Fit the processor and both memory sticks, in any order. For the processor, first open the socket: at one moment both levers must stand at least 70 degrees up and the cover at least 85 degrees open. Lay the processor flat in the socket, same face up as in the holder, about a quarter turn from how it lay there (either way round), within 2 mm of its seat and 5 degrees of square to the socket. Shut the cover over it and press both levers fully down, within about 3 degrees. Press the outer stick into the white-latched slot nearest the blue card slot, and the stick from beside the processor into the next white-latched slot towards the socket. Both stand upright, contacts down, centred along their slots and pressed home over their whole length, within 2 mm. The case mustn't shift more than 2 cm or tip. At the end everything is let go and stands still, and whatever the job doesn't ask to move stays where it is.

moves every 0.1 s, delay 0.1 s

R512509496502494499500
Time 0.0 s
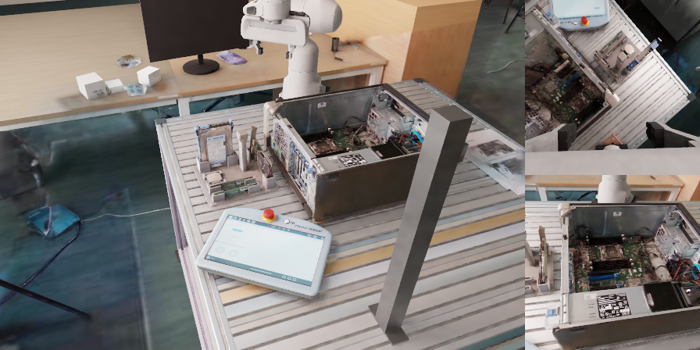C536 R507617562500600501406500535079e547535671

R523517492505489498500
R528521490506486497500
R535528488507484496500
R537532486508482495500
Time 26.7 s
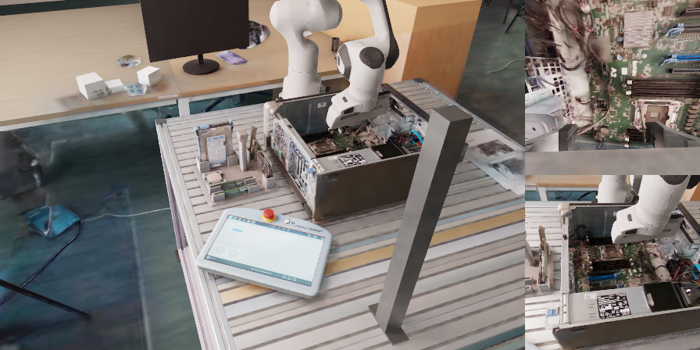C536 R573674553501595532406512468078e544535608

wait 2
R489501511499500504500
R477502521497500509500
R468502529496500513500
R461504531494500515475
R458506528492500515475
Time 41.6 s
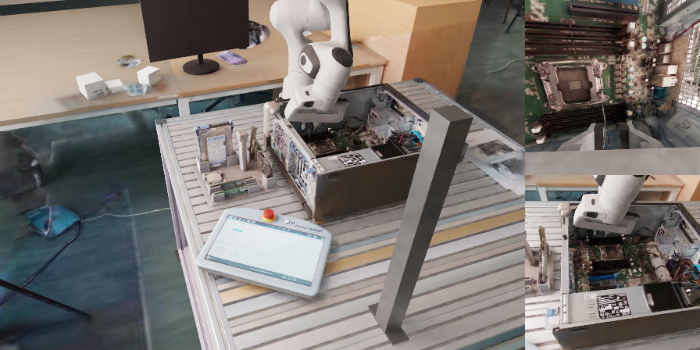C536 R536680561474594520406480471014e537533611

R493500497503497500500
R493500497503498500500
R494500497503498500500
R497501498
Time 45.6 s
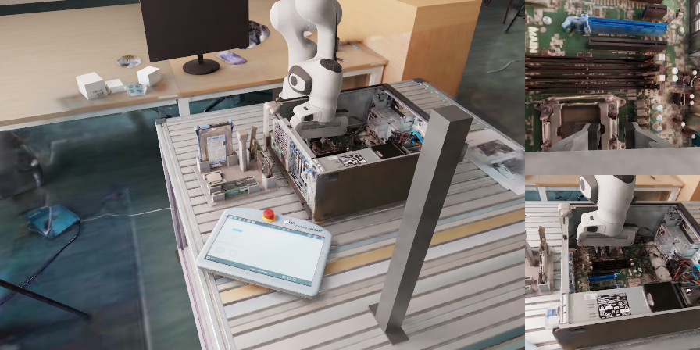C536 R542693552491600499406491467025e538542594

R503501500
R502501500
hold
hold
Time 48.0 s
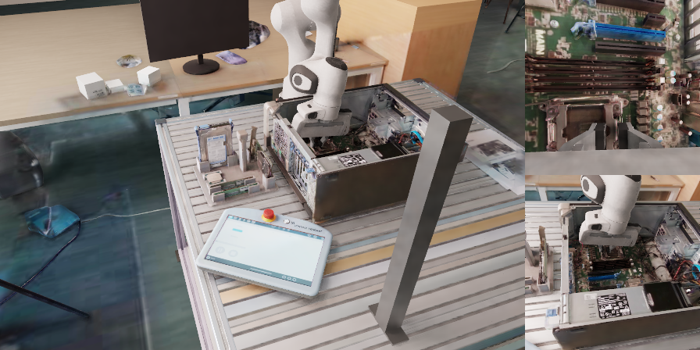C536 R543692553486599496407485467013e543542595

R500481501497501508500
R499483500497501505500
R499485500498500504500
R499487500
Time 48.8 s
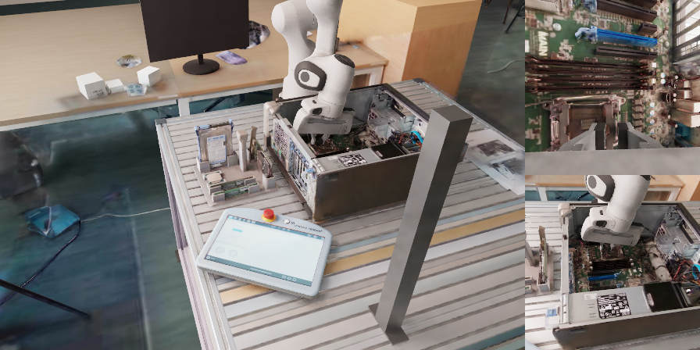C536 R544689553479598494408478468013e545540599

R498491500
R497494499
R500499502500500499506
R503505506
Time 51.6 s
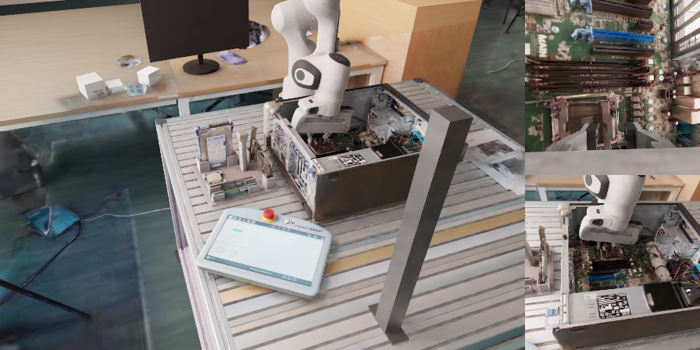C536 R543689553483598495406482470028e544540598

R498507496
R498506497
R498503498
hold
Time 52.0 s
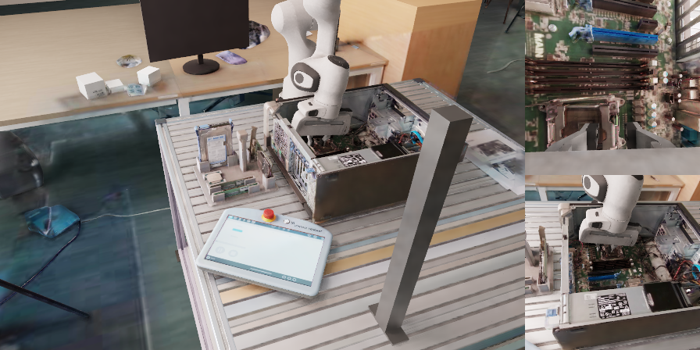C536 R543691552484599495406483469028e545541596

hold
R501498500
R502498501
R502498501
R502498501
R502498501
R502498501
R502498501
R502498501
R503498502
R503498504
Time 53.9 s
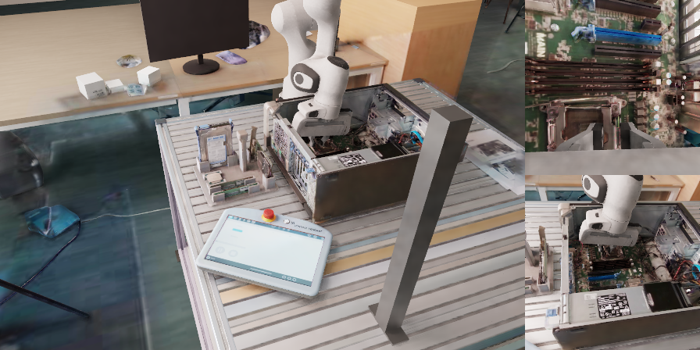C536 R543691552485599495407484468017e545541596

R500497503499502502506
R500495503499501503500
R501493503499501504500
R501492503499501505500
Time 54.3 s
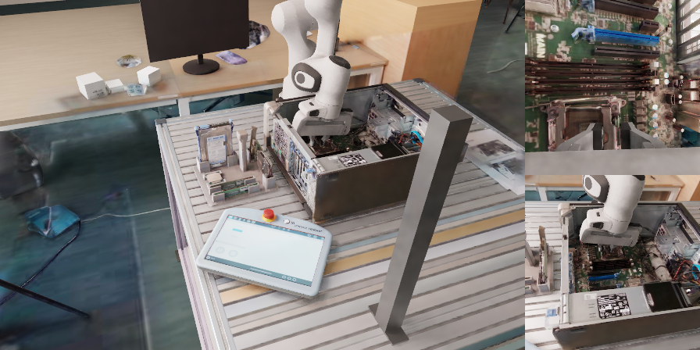C536 R543690552483598494407482468017e546541597

R501491503498501505500
R502491503498500505500
R502490503498500505500
R502490503498500505500
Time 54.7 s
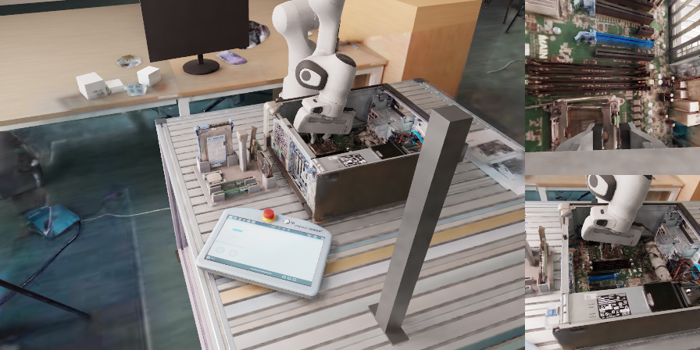C536 R544689552477597493408476469017e548540599

R501492503498500503500
R501494502
R500496502
R499498502
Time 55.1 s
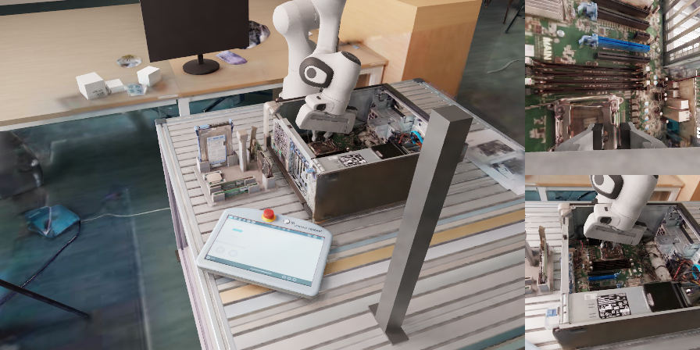C536 R545687553473596491409472469017e548538602

R499498502
R498499502
R498499502
R498499502
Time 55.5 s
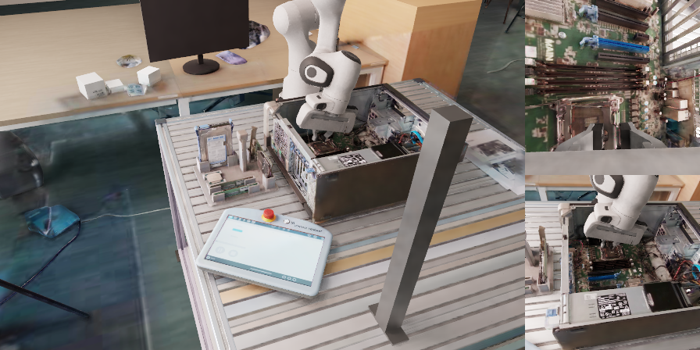C536 R545686553474596491409472469017e548538602

R498500501
R497500501
R497500501
R497500501
R497501501
R497501501500501500514
R497501501500501500511
R498501500501500500509
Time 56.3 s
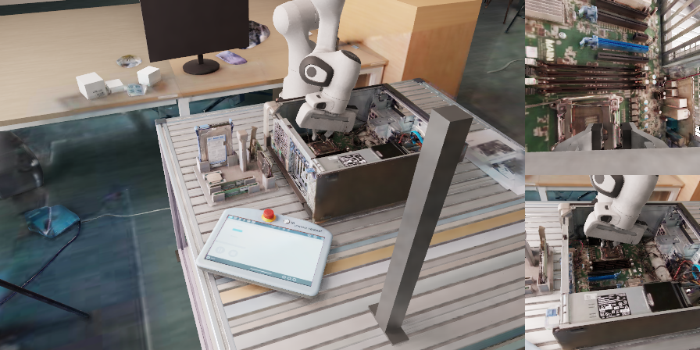C536 R544686554474596491409472471024e548538603

R502500496
R503501494
R503501494
R503503495502498494500
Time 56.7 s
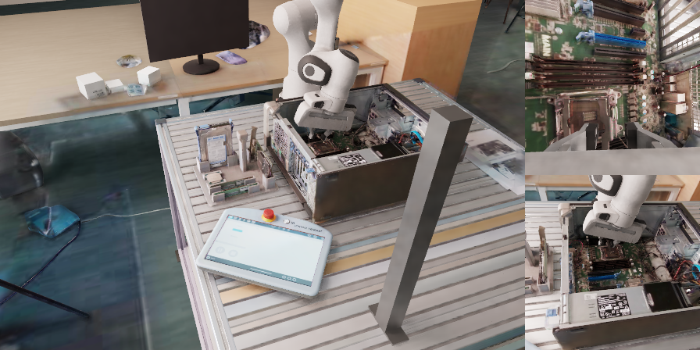C536 R544686555474596491408472471029e547537603

R504505495504498489500
R503507497505499484500
R502509500506499483500
R502509503504499487500
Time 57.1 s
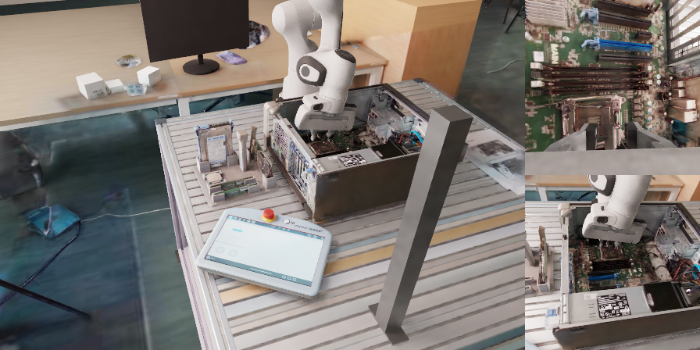C536 R545686553483598495406482470029e544538602

R503508504502499492500
R507504505501499496500
R510502505500499497500
R512497505
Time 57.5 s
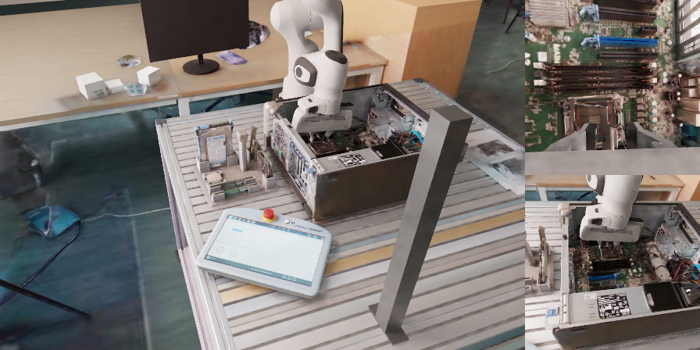C536 R545687553490599497405490469029e540538601

R512492505
R513486506
R515482508
R518481510
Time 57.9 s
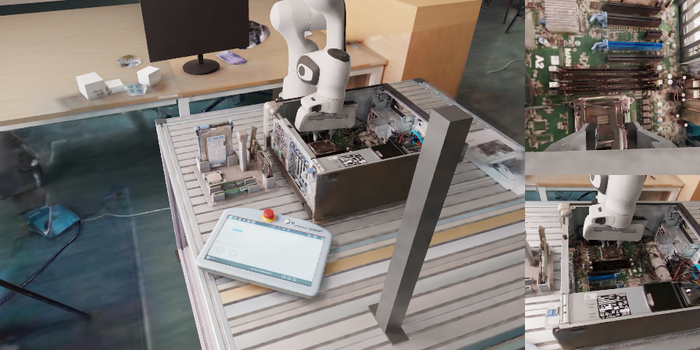C536 R548685553491600497405491470029e540537603

R521481511
R522484513
R522487513
R521491513
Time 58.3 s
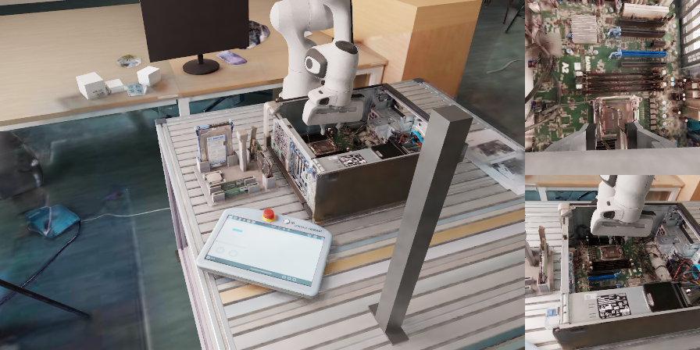C536 R554680555492600496405491469029e541534610

R519494512
R518496511
R514497509
R513499509
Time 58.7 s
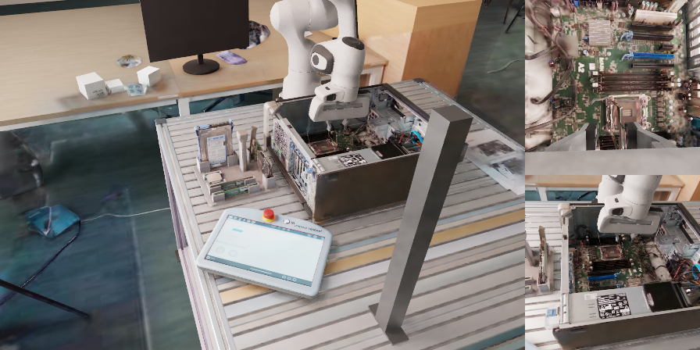C536 R559678557492600496406492467029e541533613

R512500508
R512501508
R511501508
R511501507
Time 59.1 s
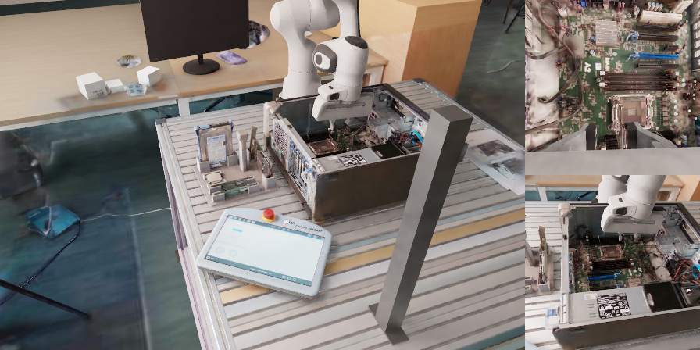C536 R562678558493600496406492467029e542532614

R511502507
R509502506
R507502506
R506502505
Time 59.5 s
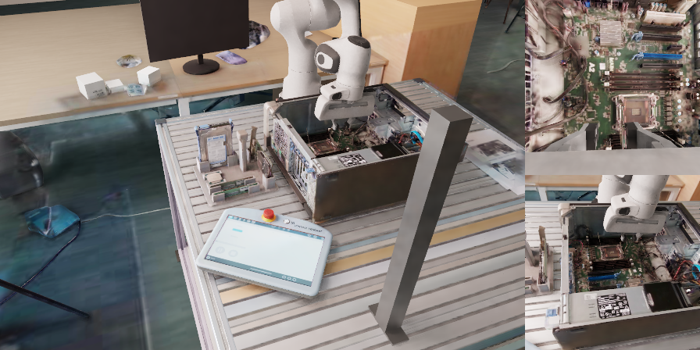C536 R564678559493600496406492467029e543532614

R505502505
R504502505
R504502505
R504501504
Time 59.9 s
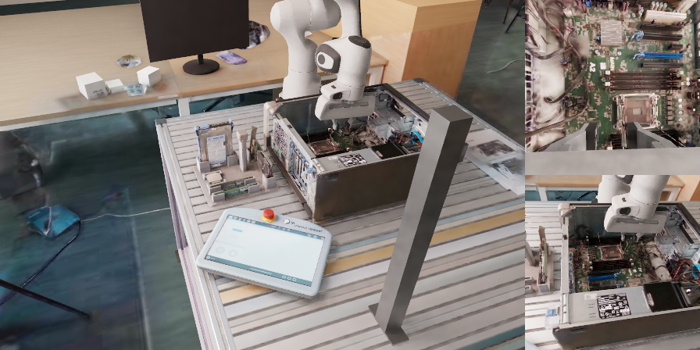C536 R564678559492600497406492468029e543532614

R503501503
hold
hold
hold
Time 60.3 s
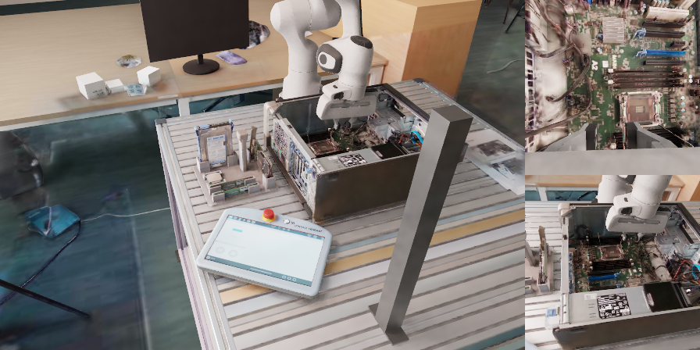C536 R565679560492600497405491469029e543532614

hold
R496483498
R492467497
R482446492501499497500
R473430490500497495500
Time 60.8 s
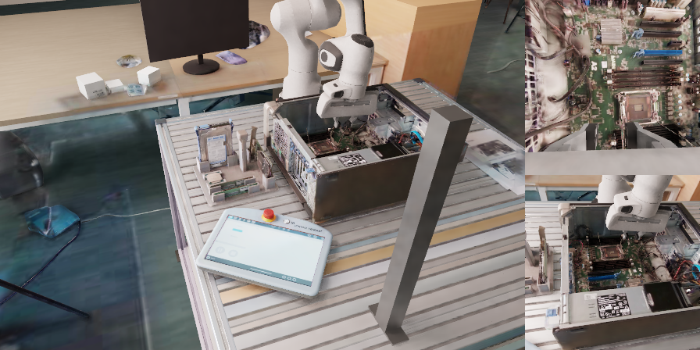C536 R565675560492600499405492471029e542531619

R460426487500497493500
R452427485499496492500
R449443484499497493500
R450458483500497493500
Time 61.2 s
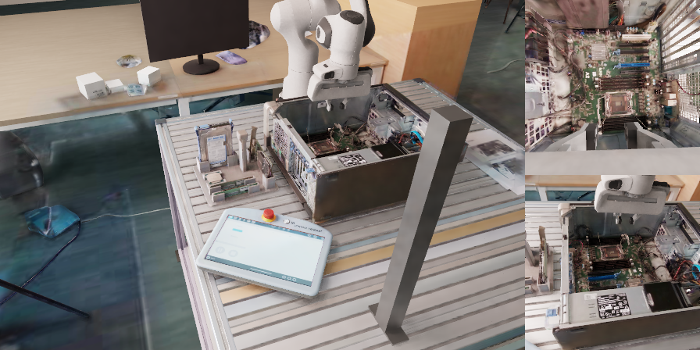C536 R555656555496600501404497471029e536528639

R453471482500497494500
R465482485501497495500
R464489483501497496506
R461492481501497496506
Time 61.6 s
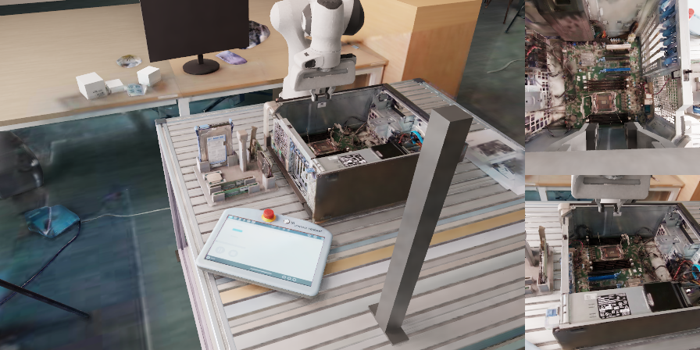C536 R543647551501600501405501470029e532528647

R455494478501497496506
R461497480501497497500
R459500478501497497506
R458502476502497497506
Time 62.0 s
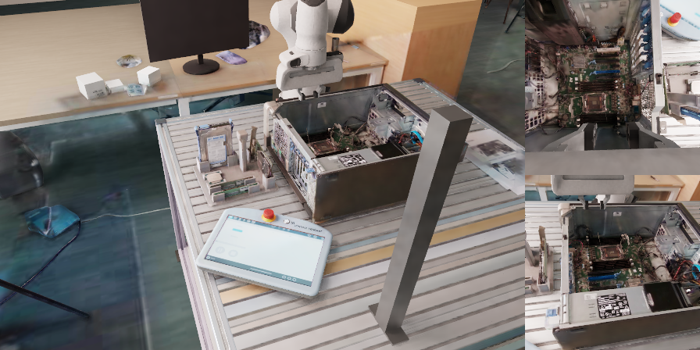C536 R533645547503600501405503470033e531528645

R453503474502497497505
R459504477502497497500
R457504476502497498506
R455504476502497498506
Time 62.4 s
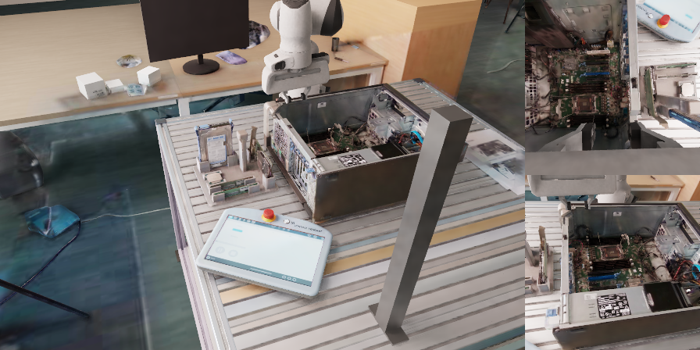C536 R522644542506600502405506469037e530528640

R451504474501497497500
R457504478501498497500
R455504477501498498506
R454504477501497498506
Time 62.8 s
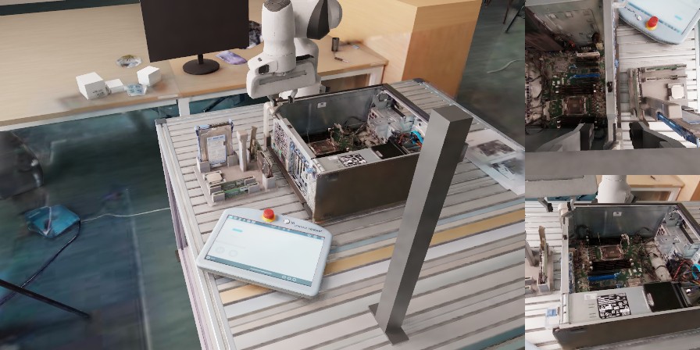C536 R512644537508600502405508469040e530529633

R450504474501497498500
R457504478501497498500
R454505478502497498505
R452505477502497498505
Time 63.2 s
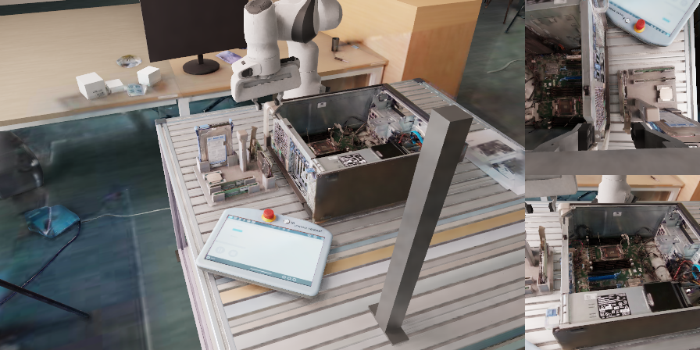C536 R502644532510599503406510469044e529530625

R448505475501497497505
R455505478501497498500
R453505478501497498506
R451505477501497498506
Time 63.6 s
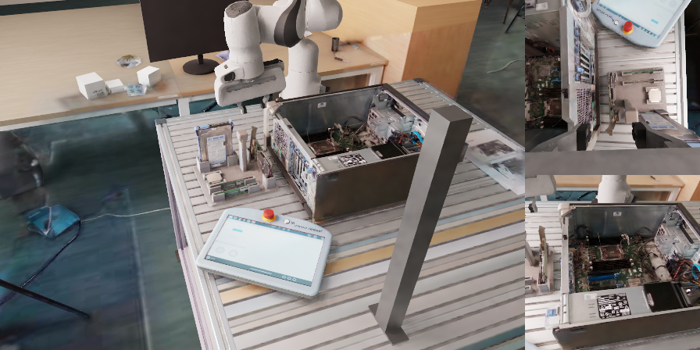C536 R491644527512599504406512468047e528532617

R447505475501497498505
R454505478501497498500
R452509478501497498506
R451513477501497498506
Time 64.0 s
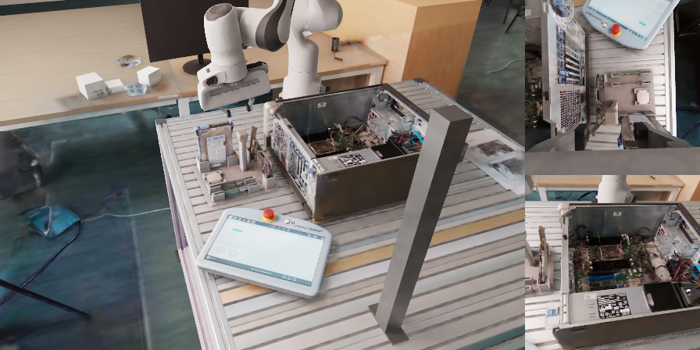C536 R480644522514599505406515468050e526535609

R447515476501497498500
R455514480500497498500
R459524481500497498500
R463533482500496498500
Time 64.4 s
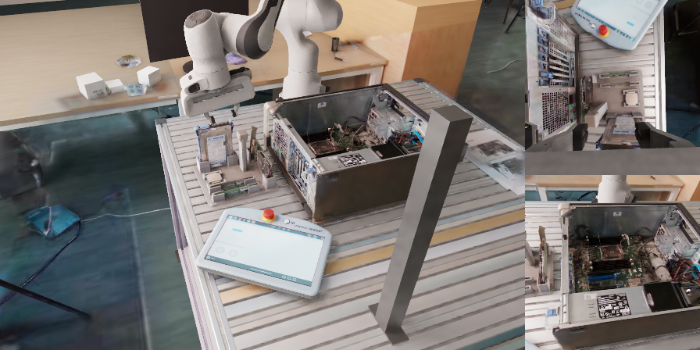C536 R470646517515599506407516468053e523539600

R464539483500496498500
R469534485500496498500
R476534488500497499505
R482531490499497499505
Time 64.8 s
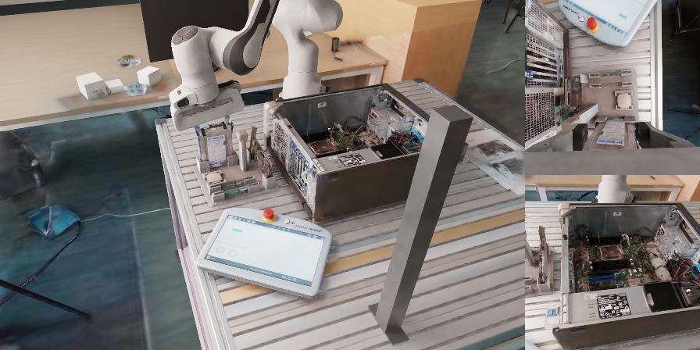C536 R463655514517598508407518468053e520545592

R486528492498497500500
R486525493497497500500
R486522494497498501500
R485519494497498501500
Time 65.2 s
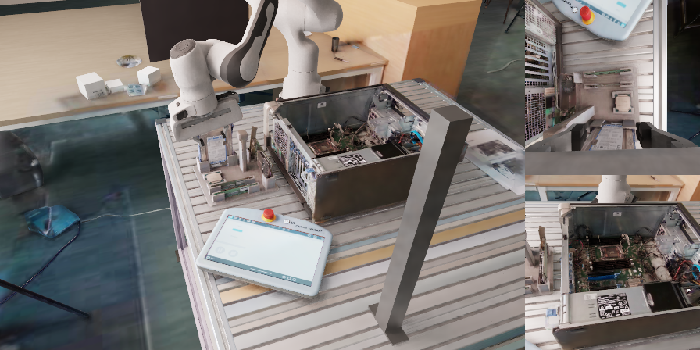C536 R463662513518598509407520468055e518549587

R485517494497498501500
R486516494496497501500
R486516494496497501500
R486516495496498501500
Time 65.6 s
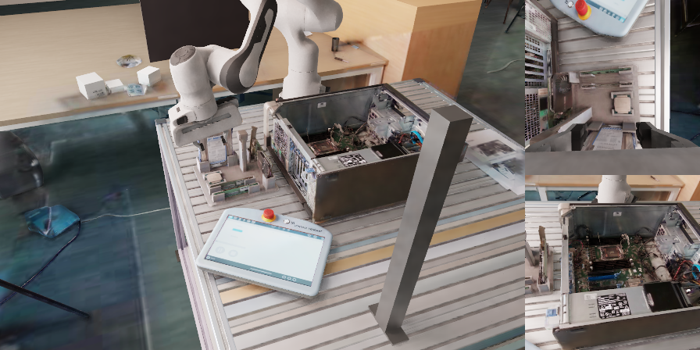C536 R462666513518598510407520468055e518551586

R486513495497498501500
R486510495497498501500
R486508495497497501500
R486506495496498501500
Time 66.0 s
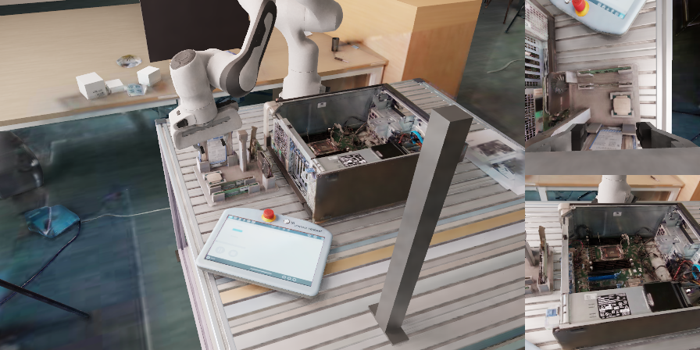C536 R462668513518598510407520468055e517552585

R487506495496498501500
R488506497497498501500
R492504498
R497503498
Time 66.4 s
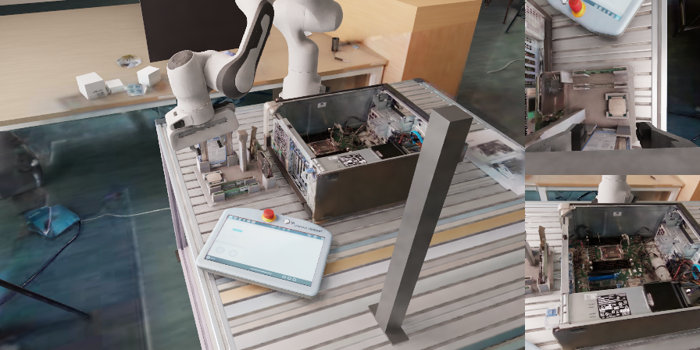C536 R459669512517598507408519466055e516553584

R500501498
R502499499
R501499500
hold
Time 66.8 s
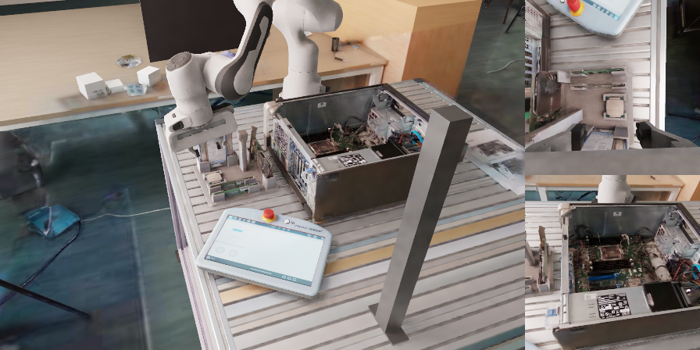C536 R459670511517598507408518465055e515554583

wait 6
R501514502
R502529503
R503531503
R504539503
R505541502
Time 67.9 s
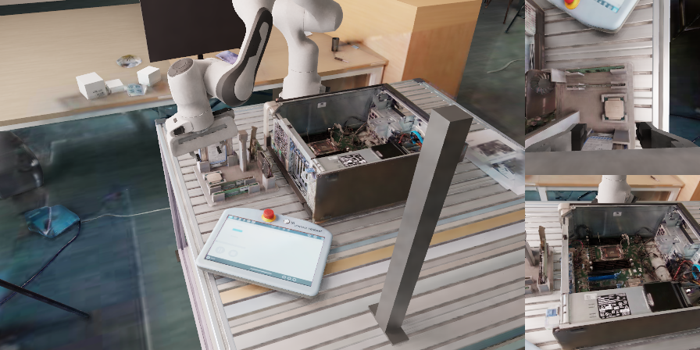C536 R459675512516598507408518466055e515556582

R504531501
R503530501
R503527501
R502521500
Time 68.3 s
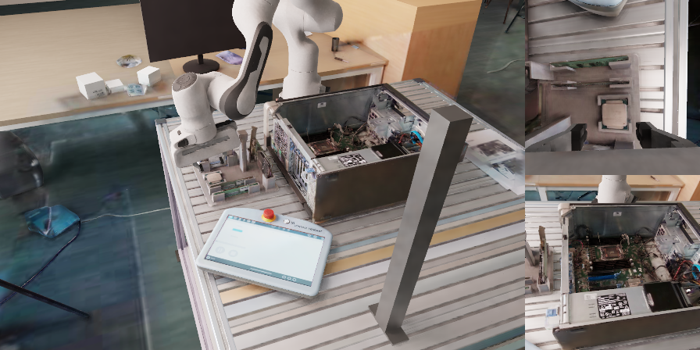C536 R460685513516598507408518466055e514560578

R502520500
R502518499
R502515498
R501514498
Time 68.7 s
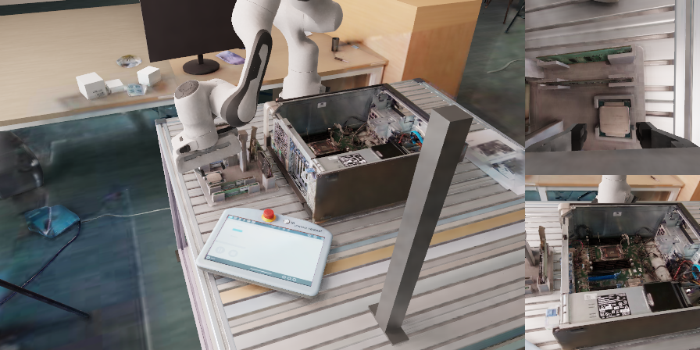C536 R461690513516598507408518466055e513563577

R501513498
R500511497
R500511497
R500511496
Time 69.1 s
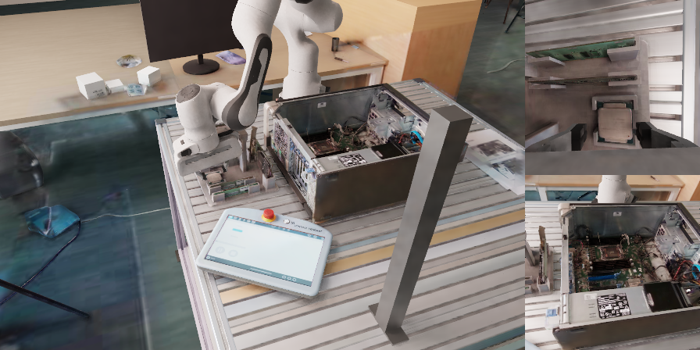C536 R461693514516598507408518466055e512564576

R500511496
R500510496
R499509496
R499508496
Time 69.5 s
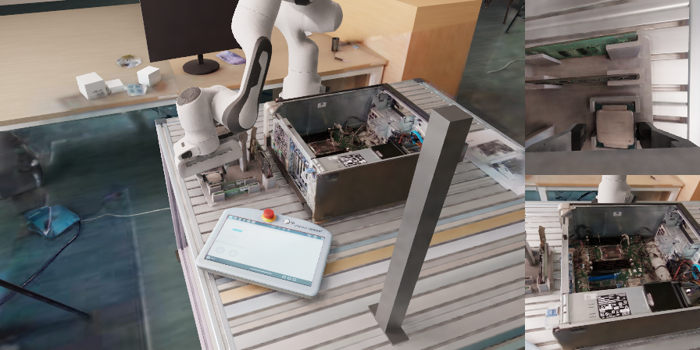C536 R461695514516598507408518466055e512565575

R499507496
R500505496
R500504496
R500504496
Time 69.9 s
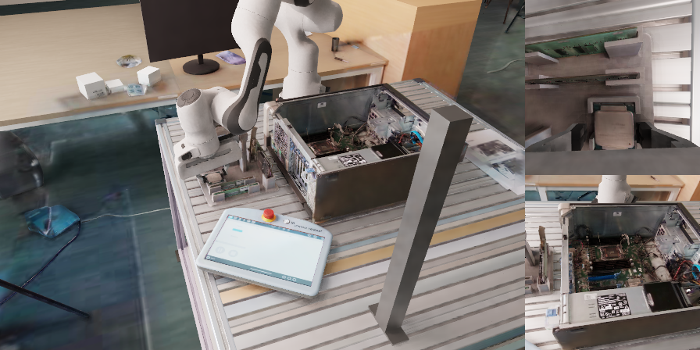C536 R461696514516598507408518466055e512566575

R500504496
R499504497
R499503498
hold
hold
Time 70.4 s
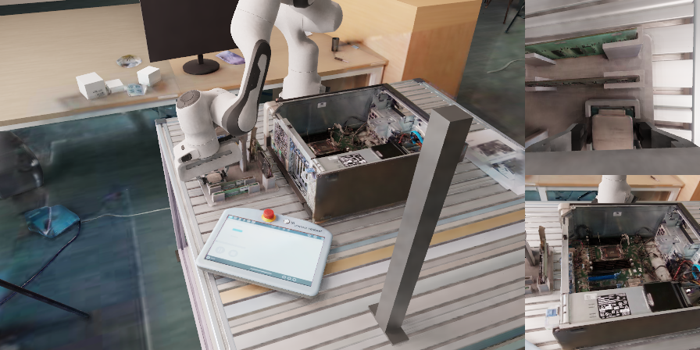C536 R461697513517598507408518465055e511567575

hold
hold
R501501500
R501502500
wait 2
R501502500500500500495
R501502500500500500495
R501502500500500499495
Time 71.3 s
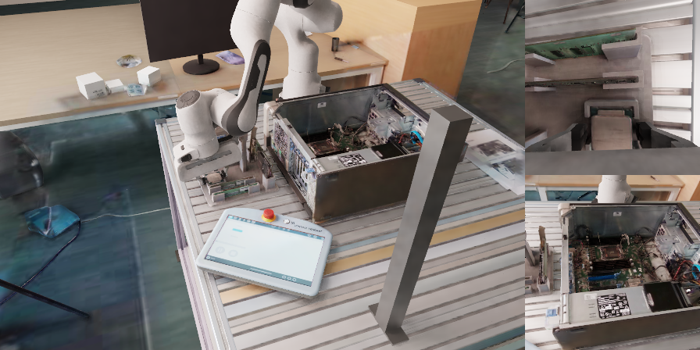C536 R461697513517598507408518465050e511567574

R500501501500500499494
R500501501500500499495
R500501501500500500495
hold
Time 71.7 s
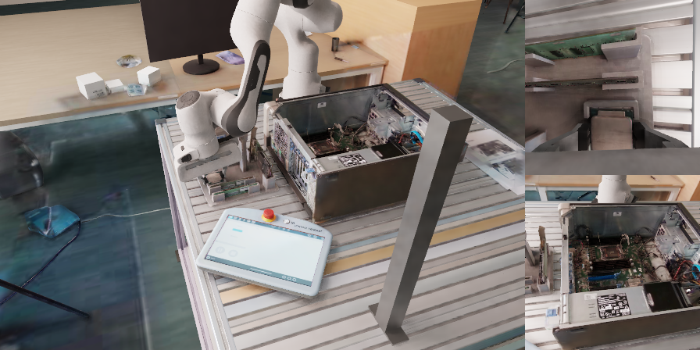C536 R461697513517598506408518465043e511567575

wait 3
R500495501
R500489501
R500479501
R499468500
R497450499
R494434500
R495417502
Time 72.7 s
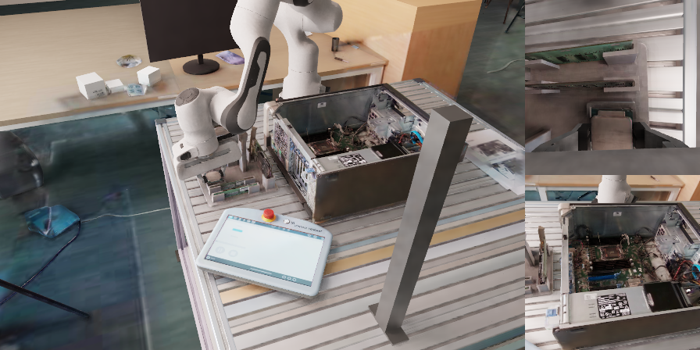C536 R460693511517598505408517464043e511565576

R497408506
R501428508503501500500
R509428512504499500500
R517428516505497500500
